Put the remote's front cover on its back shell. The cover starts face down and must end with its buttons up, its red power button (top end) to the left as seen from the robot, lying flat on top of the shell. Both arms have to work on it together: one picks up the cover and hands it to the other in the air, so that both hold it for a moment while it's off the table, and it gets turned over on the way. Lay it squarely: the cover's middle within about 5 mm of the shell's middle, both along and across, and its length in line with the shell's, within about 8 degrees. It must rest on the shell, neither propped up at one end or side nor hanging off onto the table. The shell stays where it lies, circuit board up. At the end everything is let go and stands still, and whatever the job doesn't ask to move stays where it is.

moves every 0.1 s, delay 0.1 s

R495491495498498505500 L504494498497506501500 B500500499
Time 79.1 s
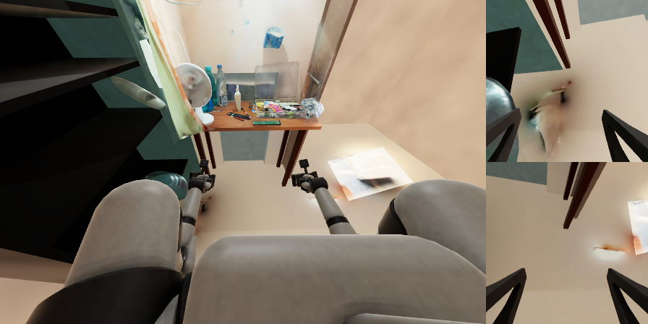C545 R587657386513568572598480501089e575602269 L440657385484567572597523500089e453602270

R488482489496496511500 L509487497495513502500
R483471484495493517500 L513480495492521504500
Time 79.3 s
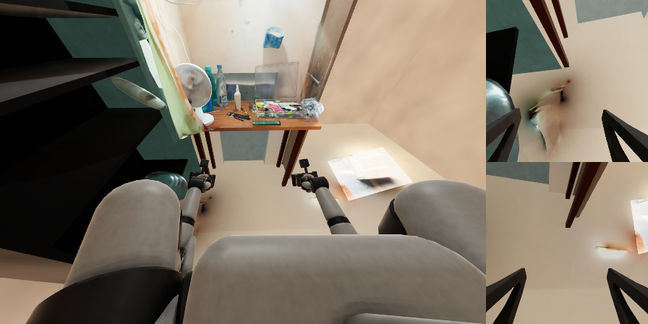C545 R585655385509569571599484503089e576602269 L442656385487569571597523495089e451601269

R482469477492492520500 L513478493490524506500
R480469473491492521500 L512472495490526507500
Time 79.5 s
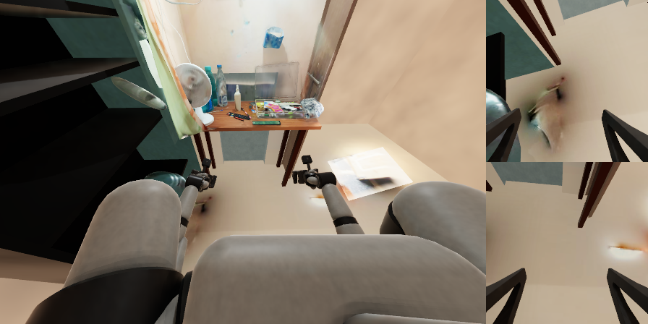C545 R582648382497572569600497508089e579602266 L445654382497574567595524478089e445599268

R478466475492492521500 L511469496491526507500
R476466476492491522500 L511471495491526507500
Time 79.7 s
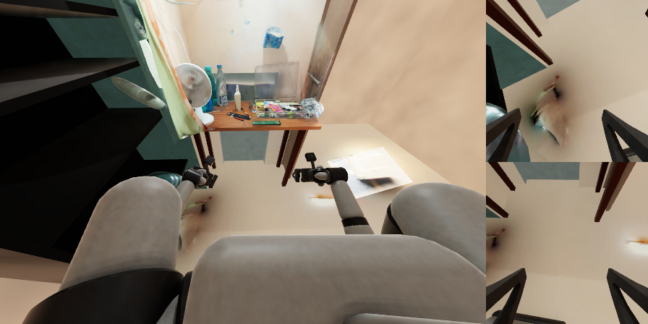C545 R578641377482575564598512513089e581602265 L449648381507578562588525459089e436593270

R477466475492491522500 L511472495491526507500
R479464476492491521500 L511471496491526508500
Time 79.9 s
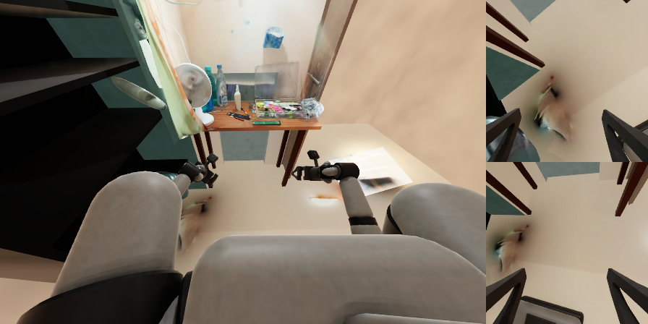C545 R573635372467574558594529517089e583601264 L453644379515583554578524442089e429585272

R477461478493491521500 L510468498493526509500
R477459480493491522500 L512466499494526508500
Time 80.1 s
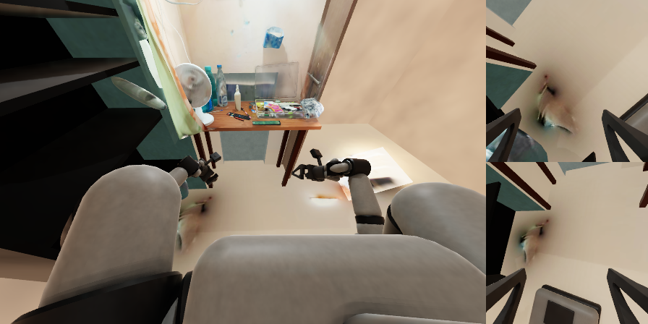C545 R569628367453572551588543520089e584600265 L456639377521587544564522427089e424577275

R477459479493491522500 L512467499495526508500
R478459479493491522500 L513468499495526509500
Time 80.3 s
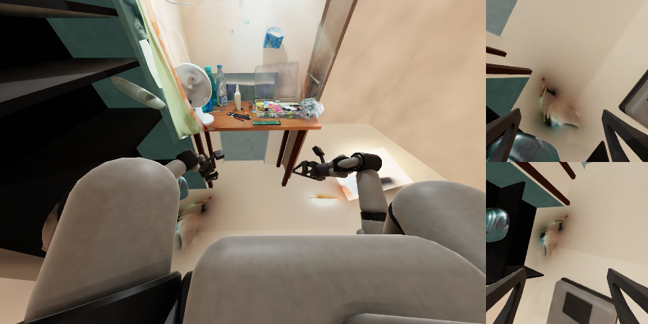C545 R566622364442568546581554522089e585599266 L459635376524590538553521418089e422571278

R484463478492492519500 L513469498495527509500
R486464477492493519500 L513469499495527509500
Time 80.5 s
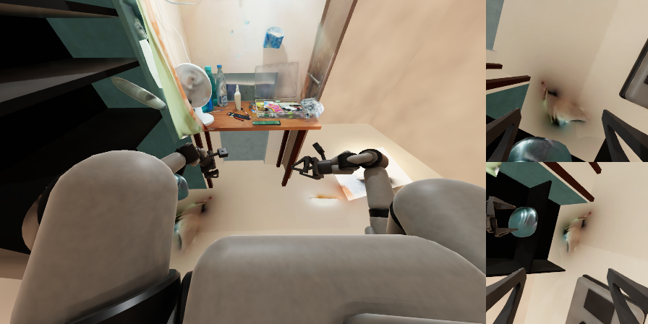C545 R559612359426556537566571525089e590596267 L464628375526593527530518406089e420563282

R483464477492492519500 L511470499496526509500
R481465477492491520500e530478494 L514471499497526509500
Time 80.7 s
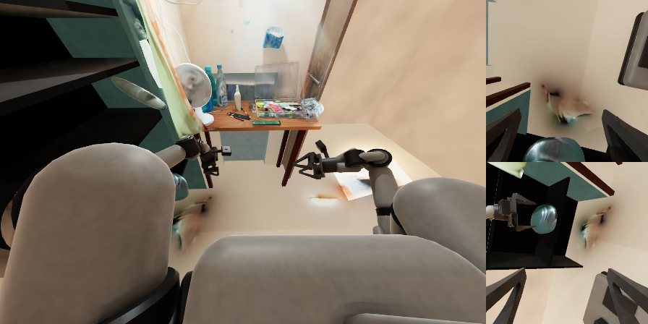C545 R556604354417546531553581524089e594593267 L467623374526595518510516402089e420557284

R480465477492491520500e536471491 L516471499497526508500
R483464477492491519500 L517471499498527508500
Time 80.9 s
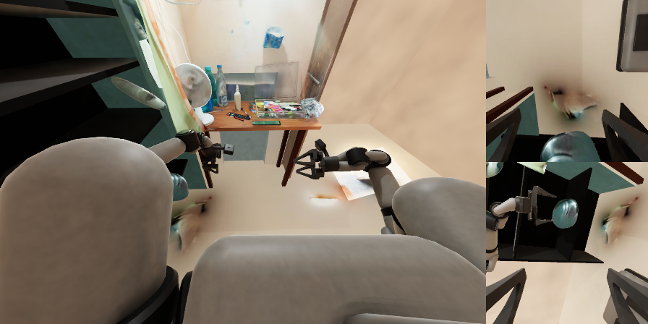C545 R552596350409534523539590522089e599589266 L469618373523597511491513401089e421553286

R479463475492491520500 L519471499498528508500
R478463475492491521500e526469494 L519472499499527509500
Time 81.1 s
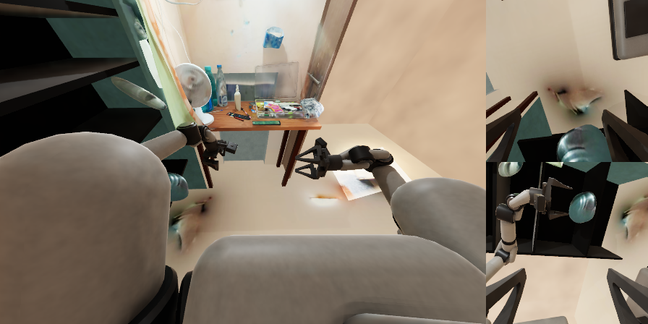C545 R548589346404523516526595518089e605583265 L473612372519598504471510405089e422550289

R479462475492491522500e533454495 L520472500500527509500
R482466475492491520500 L521472500501528508500
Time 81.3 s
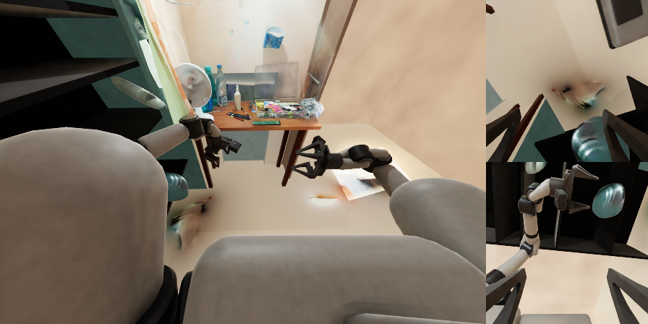C545 R544582342401510511512598516089e609580264 L475608371515599501458507410089e423548291

R482464476493491519500 L521472500501527508500e515474517
R482464479494492518500e515458506 L518475500501524507500e515470515
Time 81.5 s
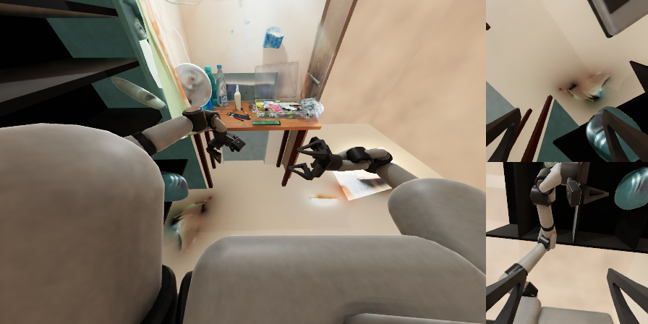C545 R539574336400492504492599508089e616568263 L480602371509600498437504423089e426544295

R484468481494492516500 L517474502502522506500
R489476486496494512500 L512478504503516504500
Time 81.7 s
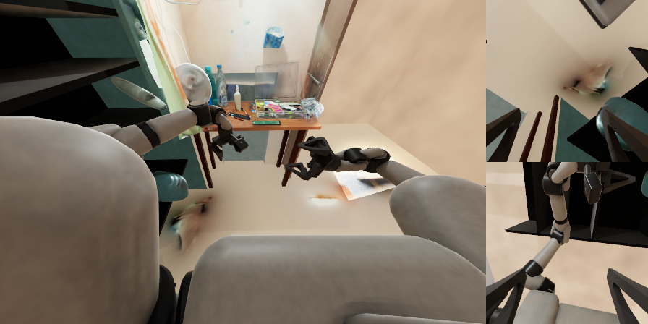C545 R536568333402480499480598503089e618561264 L484598370504600497424501435089e429540297

R491481489498496509500 L510487502502512503500
R495489493499498505500e502489502 L503493503501506502500e507484504
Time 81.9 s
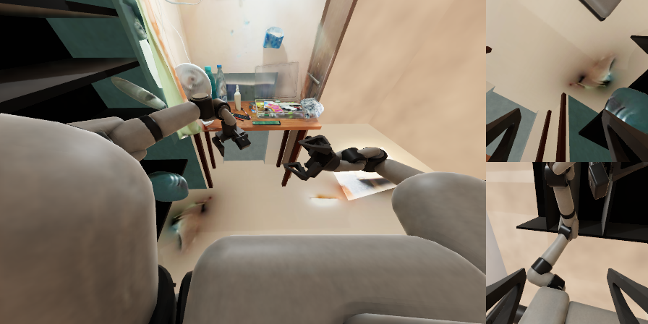C545 R534564330404473497473596500089e619558265 L487595370502600498418500443089e431538299

R498494496 L500496503e504484502
R499497499 L501495503
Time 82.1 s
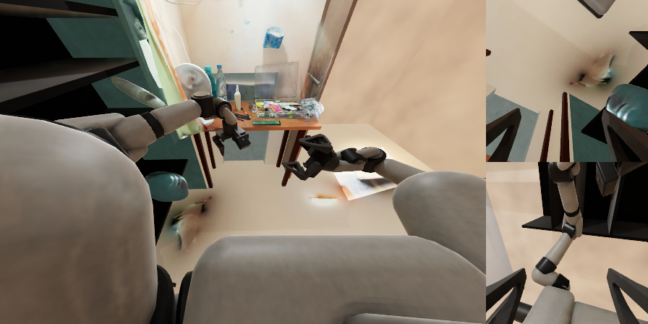C545 R533562329405470496470595499089e619556265 L487594370500600498416498445089e432536299

R499498499 L501496503
R499499498 L502498502
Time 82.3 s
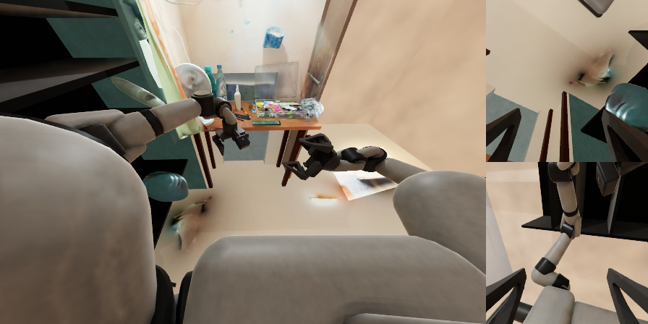C545 R533562329405470496470596499089e619556265 L486594370499600498416498445089e432534300

R499499498 L502498502
L501498501
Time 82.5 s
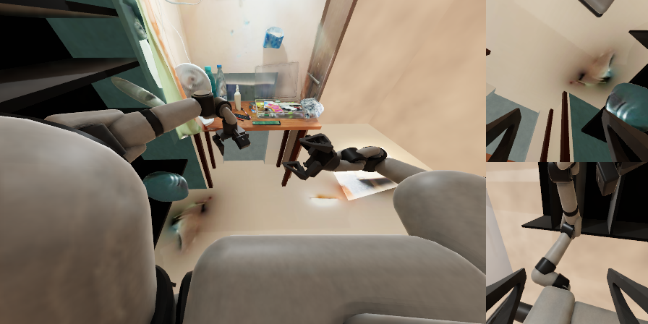C545 R533562329405470496470595499089e619556265 L487594371500600498416499446089e432534300

hold
hold
